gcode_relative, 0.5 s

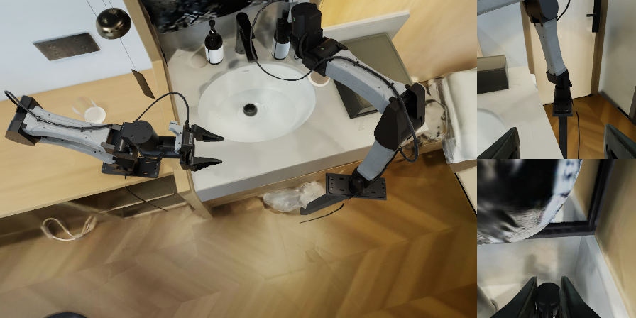R 448 -87 305, 92 23 -32, 25 -97 2, 18. L -5 76 302, 5 -100 -1, -100 -5 1, 59. Camera -237 13 980, 30 1 -95, 8 -100 2

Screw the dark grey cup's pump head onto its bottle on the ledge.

T1 G91 G1 X0.8 Y0.7 Z-0.4 A-0.2 B0.2 C0.1 S6.1
T2 G91 G1 X0.0 Y0.0 Z0.0 A0.0 B0.0 C0.0 S59.8
